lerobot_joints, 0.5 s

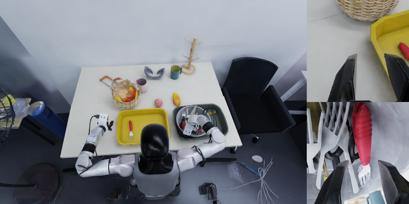R joints -68 -84 65 -2 -37 -36 39, 306 -216 72, 39 11 -91, 23 95 21, 33. L joints 24 92 23 -12 -85 21 -9, 306 277 122, 79 -22 -57, -27 -96 0, 32. Camera -191 19 1071, 55 -2 -83, -4 -100 0
{"right_j1.pos": -67.6, "right_j2.pos": -84.2, "right_j3.pos": 64.9, "right_j4.pos": -2.3, "right_j5.pos": -37.2, "right_j6.pos": -36.5, "right_j7.pos": 39.2, "right_grip.pos": 41, "left_j1.pos": 23.9, "left_j2.pos": 91.6, "left_j3.pos": 23.3, "left_j4.pos": -11.9, "left_j5.pos": -84.7, "left_j6.pos": 21.4, "left_j7.pos": -9.0, "left_grip.pos": 39}

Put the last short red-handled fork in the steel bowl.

{"right_j1.pos": -75.1, "right_j2.pos": -97.2, "right_j3.pos": 63.1, "right_j4.pos": 3.0, "right_j5.pos": -30.5, "right_j6.pos": -53.3, "right_j7.pos": 48.9, "right_grip.pos": 41, "left_j1.pos": -0.5, "left_j2.pos": 92.0, "left_j3.pos": -7.3, "left_j4.pos": -31.1, "left_j5.pos": -101.0, "left_j6.pos": 16.3, "left_j7.pos": 28.8, "left_grip.pos": 40}
